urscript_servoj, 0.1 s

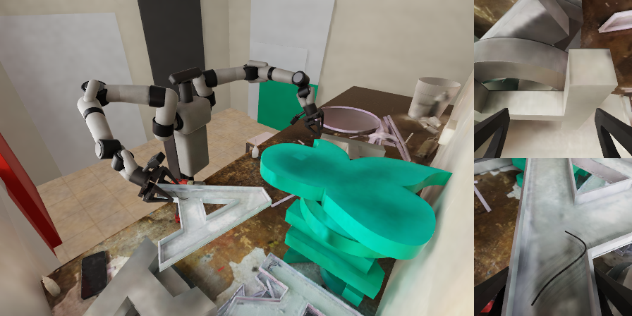R joints -77 126 -83 -117 70 -3 -44, 308 -409 290, 77 41 -50, 49 -87 4, 68. L joints -91 48 -69 -69 -54 -53 -33, 565 267 298, 54 2 -84, -12 99 -5, 78. Camera 793 -752 804, -47 68 -56, 83 56 0
servoj([-1.3412, 2.2019, -1.4441, -2.0470, 1.2251, -0.0449, -0.7663]) # right
rq_move(61) # right
servoj([-1.5941, 0.8425, -1.1968, -1.2129, -0.9453, -0.9252, -0.5712]) # left
rq_move(35) # left

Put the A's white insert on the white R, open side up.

servoj([-1.3075, 2.1396, -1.4354, -2.0085, 1.3039, -0.0046, -0.6203]) # right
rq_move(177) # right
servoj([-1.5504, 0.7848, -1.1131, -1.1062, -1.0366, -1.0206, -0.5592]) # left
rq_move(33) # left
